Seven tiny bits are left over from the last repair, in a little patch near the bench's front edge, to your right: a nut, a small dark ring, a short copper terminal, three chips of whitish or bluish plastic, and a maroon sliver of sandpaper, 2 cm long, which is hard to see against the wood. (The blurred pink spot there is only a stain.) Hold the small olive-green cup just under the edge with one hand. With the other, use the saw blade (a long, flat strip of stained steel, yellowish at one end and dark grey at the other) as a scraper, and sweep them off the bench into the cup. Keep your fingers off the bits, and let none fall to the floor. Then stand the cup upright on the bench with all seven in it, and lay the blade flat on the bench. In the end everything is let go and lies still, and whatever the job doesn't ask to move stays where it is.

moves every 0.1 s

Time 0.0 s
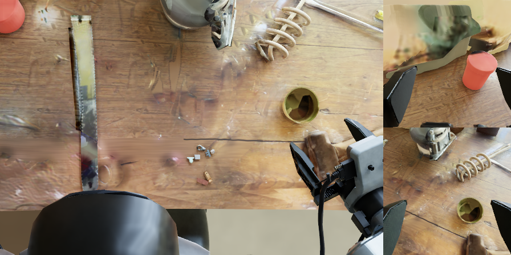C581 R568670258467558575593505537082e568666195 L429674291536529589593494464082e435680219

R500501501e501499500
R500504503499498498500e502497499
R499508506497495496500e505493498
R497513509496491494500e508488498
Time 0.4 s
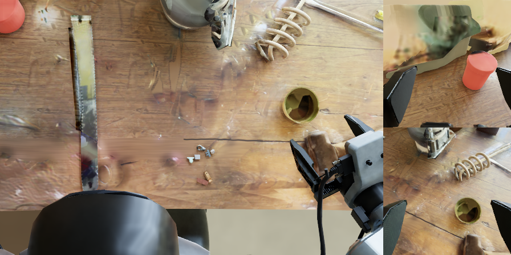C581 R568672260467560573592502539082e569665195 L429674291536529589593494464082e435680219

R495517512495490494500e510485497
R493521514496489495500e510483497
R491524515497490496500e511480498
R490526515498492498500e510479498
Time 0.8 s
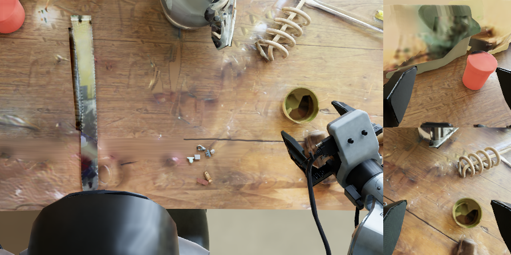C581 R567679264464567565587498549082e572659194 L429674291536529589593494464082e435680219

R491527514499496500500e511478500
R494528513499500503500e510477502
R498529510499505504500e509477503
R504529507499510504500e508478504
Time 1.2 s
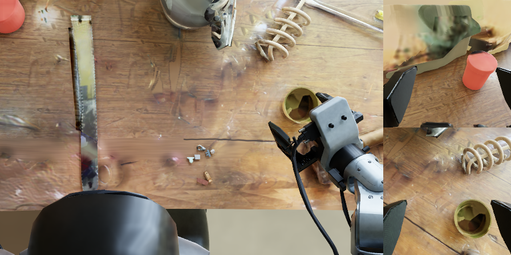C581 R566690268465569563587500549082e576651194 L429674291536529589593494464082e435680219

R511528503499514503500e506480504
R518525500499517502500e505482505
R522522497499518500500e504484505
R523518496499517499500e503487505
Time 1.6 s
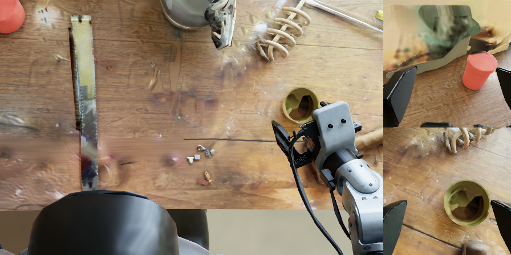C581 R571699267475571566594502534082e578645196 L429674291536529589593494464082e435680219

R520513496499513498500e502490504
R515507498499509499500e502494503
R508502499500505500500e501497501
R503499501
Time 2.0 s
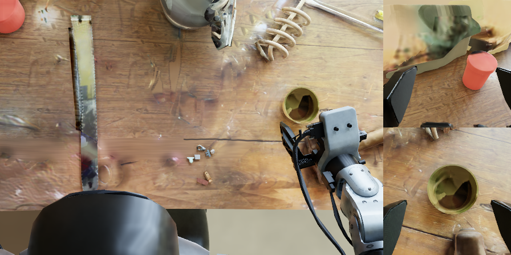C581 R576703265484573567597501522082e578642197 L429674291536529589593494464082e435680219

R501498502
R501498502
R501498501
R501497502
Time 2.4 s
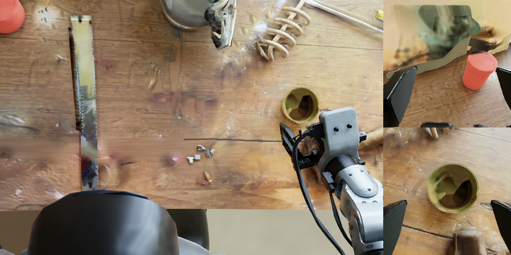C581 R576703265484573567598501522082e578642197 L429674291536529589593494464082e435680219

R501497503
R501498502
hold
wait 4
R499504503 L504502500498505501500
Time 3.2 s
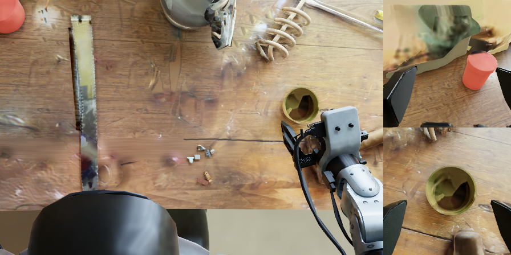C581 R576703266485572568598501521082e578643197 L429674291536529589593494464082e435680219

R499509505 L508504500495510502500
R498513506 L511505501494514503500
R499516504 L513506501494515503500
R499516504 L514505501494516503500
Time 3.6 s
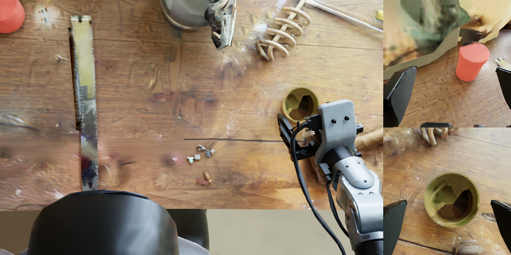C581 R576706269484571569598502521082e578646199 L432677291547538580587495451082e431676220

R499517504 L514504501495516503500
R498516503 L513504501495516503495
R498515502 L513504501495516503495
R499513501 L513504501496516504500
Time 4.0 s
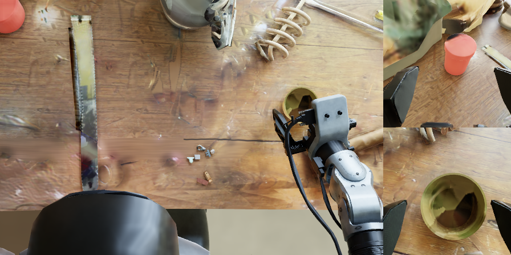C581 R575710271484571568598502521082e578650201 L436679291559545567577495436078e428672222

R500510501 L513504501496515505500
R500507500499499498491 L512504501496515505500e489483507
R499505500499499499491 L511504501496515506500e489480508
R498503500499499499471 L512503501497516504500
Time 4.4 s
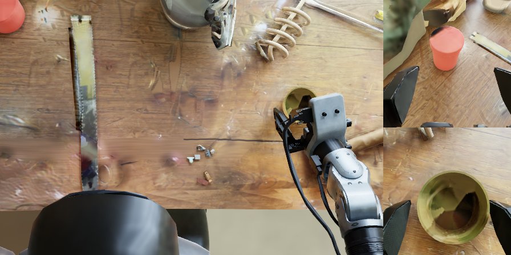C581 R575712271485572568598502521069e578651202 L440681291566554552564496423078e424666225

R499502500500499499475 L513503502497515503500
R499502499500499499483 L512503501497515504495
R499502499500499499487 L511504501497515506495
R499501499499500500487 L510505501497515507500e496482512
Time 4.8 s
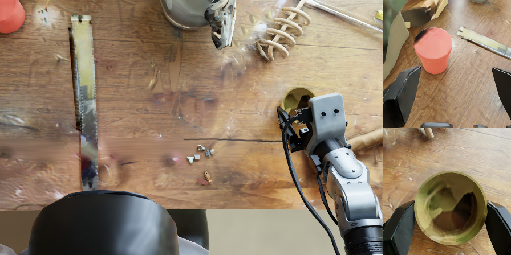C581 R575712272485572568598501521060e578651202 L444682291571560537549495413073e424663230

R499499498499500500487 L509504501497515507500e496481513
R498494497 L510504500498515506500
R498488496 L512504501498515505500
R498483497 L510504501499514506500
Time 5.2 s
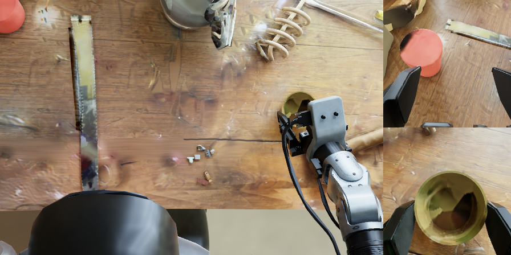C581 R575710269485573566598500522060e578649201 L448684291572566522532496405073e424658235

R497479499 L509504501499513506500
R497483500 L506503501499509504500e500488509
R496486498 L506501502500510505494e501486510
R495489495 L508501501500512505494
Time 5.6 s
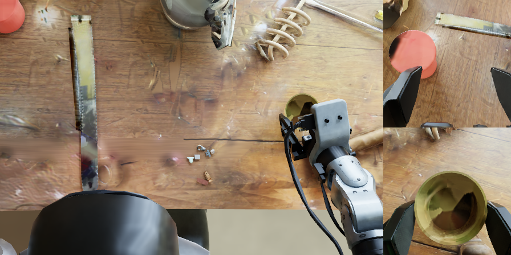C581 R574706267485573566598500521060e579645199 L450686291569572510519496402070e425655239

R494492491 L512503502500514505500
R493493491 L510504502500515507500
R493494491503500501490 L508503503501515507500
R493495490 L508503502501515507500
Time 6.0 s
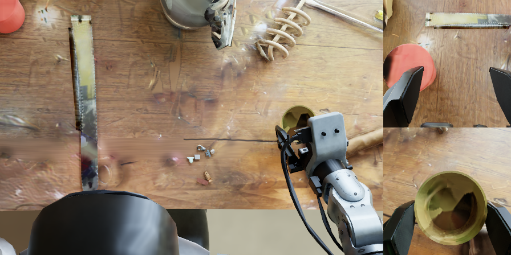C581 R572705263485573566598501521060e578643196 L454688292564577500504497400068e427654244

R494496489 L510503501501515506500
R494496489 L511503501501514506500
R494497488 L511503502501515506495
R493497488 L511502502502515506495
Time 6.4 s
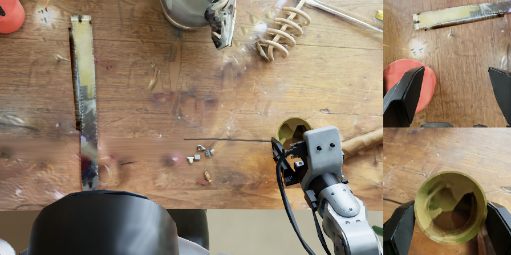C581 R570705258485573567598501521060e576641191 L457690291556582489486496401066e430650249

R493497487 L510503502502514505500
R493497487502500500490 L510503502502514505500
R494497487 L511502504503514505500
R494498487 L510502504504513505500
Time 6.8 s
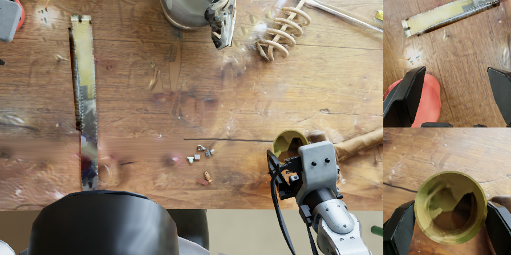C581 R568705252485572567598501520060e574640187 L461693291546586480467496406064e434648253

R493498487 L510503504504513505500
R493498486 L509502506505513505500
R492499485501501500490 L509501506506513505500
R492499485 L508502506506513505500
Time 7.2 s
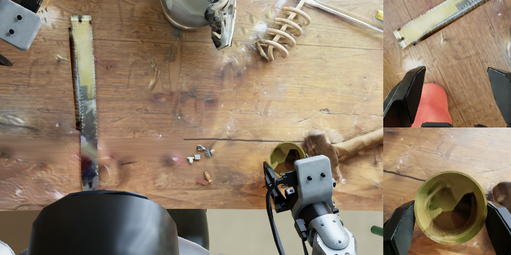C581 R566705248486572568598500520060e571638183 L464696291537590475452496412064e438648256

R492500485 L509501506506513505500
R492500484 L510501507506513505500
R492500483 L509501507506513505500e513491509
R491500483 L509501508507513504500e513490509
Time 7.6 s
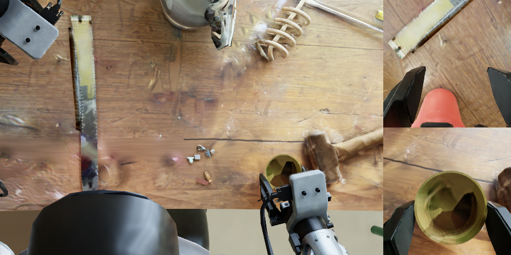C581 R565705243487572568598499519060e568637179 L467698291526593474438496422064e442648259

R491500483 L510501506506513503500
R491500483 L511503505506513503500
R491500483 L512501507507513503500
R490500483 L510500508508513504500
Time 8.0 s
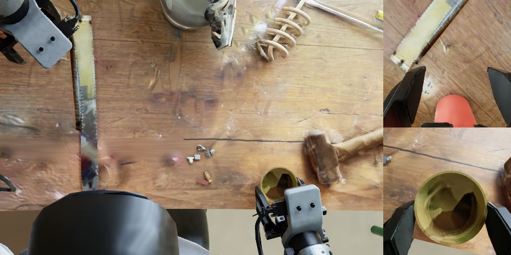C581 R563705238487572569598499519060e565635176 L470701291518595475426496433064e446648261

R490500482 L510500509508513503500
R490500481 L510500509508513503500
R491500481 L511500509508513503500
R492501481499501501490 L510500509509513503500e511491505
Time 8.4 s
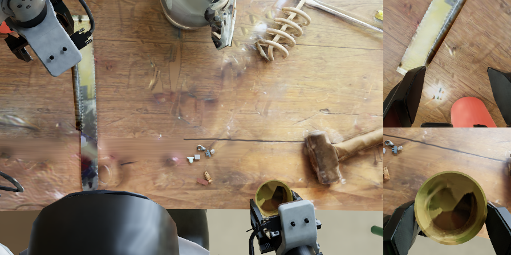C581 R561705232487571569598499519060e562633174 L473704292510597478417497445064e449648262

R491501481 L511500508509513503500e511490505
R491501481 L510501507508513502500
R491501481 L513502506507513501500
R491501481 L511500508508513502500
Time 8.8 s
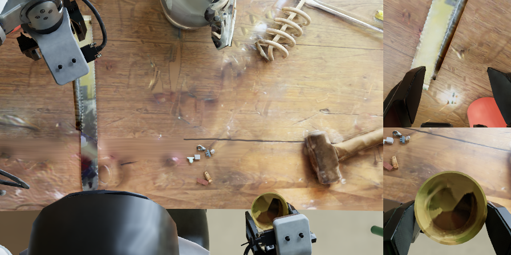C581 R559705227488571569598499519060e559632171 L476706292505599484409497459064e452647263

R493500485 L508497509507509502500
R493500486 L507497509507508501500
R493501486 L508497508507508500500
R493501485 L508497508507509500500
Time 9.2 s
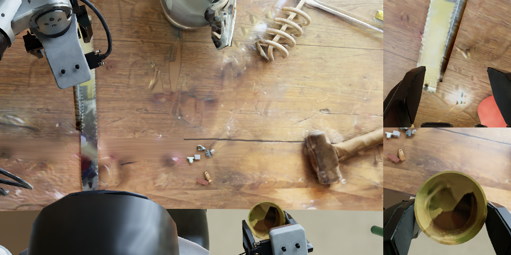C581 R558705225488571569598499519060e557631170 L477708293502599488406497467064e453647263

R494501488 L507495508505506500500
R494501489 L507495508505505500500
R494502488 L507495509506505500500
R494502487 L507495509506506500500
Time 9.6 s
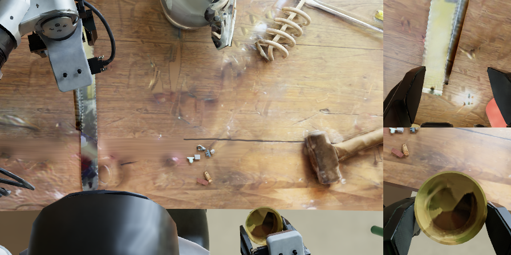C581 R557705222488571570598498519060e555631169 L479709293500600491403498475064e455647264

R494502487 L508495508506506500500
R495501490 L507494508505505500500
R495502490 L505494508505504500500
R495503491 L506494509505504500500
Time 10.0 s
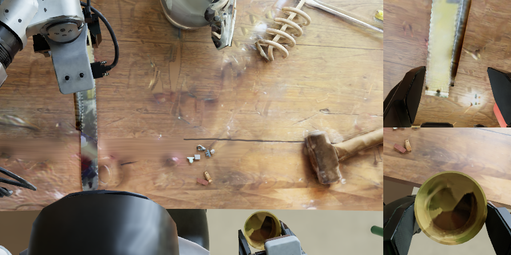C581 R556706220488571569598498519060e554631169 L480710293499600493402498481064e455647264

R495503490498502502490 L506494508505504500500
R495503491 L506494508505504500500
R495503492 L506494508505504499500
R495503492 L506494509505504499500
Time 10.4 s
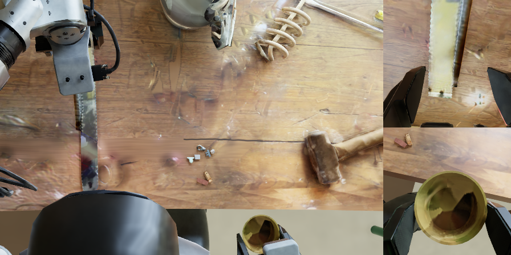C581 R556707219488571569598499518060e554632169 L481711293498600495401498484064e456647264

R495503493 L506494508505503499500
R495503493 L506494508505503500500
R495503493 L506493509505503500500
R495503492 L506493509505503500500
